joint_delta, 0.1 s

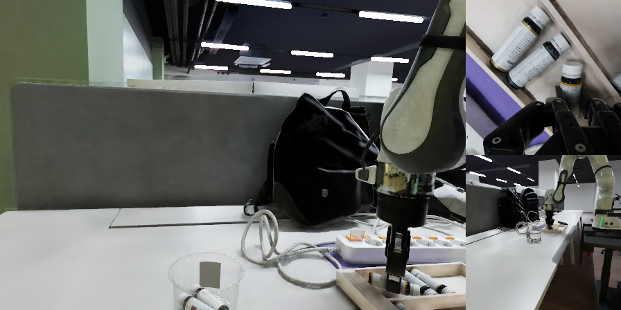R joints -11 23 8 -146 -11 168 -40, 438 -5 32, -1 0 -100, -74 68 1, 23. Camera 42 381 311, 97 -20 -13, -20 -98 4

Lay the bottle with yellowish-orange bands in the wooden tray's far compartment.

R503511499503497513510477
